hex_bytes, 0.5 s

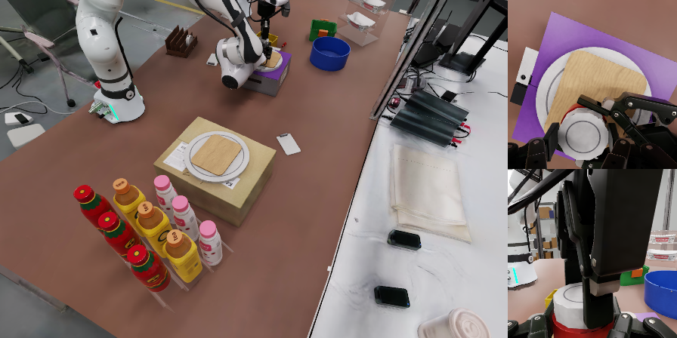R 84 672 1219, 40 1 92, 92 1 -40, 58. L 81 650 1208, 0 100 0, 1 0 -100, 53. Camera 841, 5 80 59, 100 -6 0

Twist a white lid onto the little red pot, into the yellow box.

7FE7FD7FA800800800CBE7FF80A804800800800D60
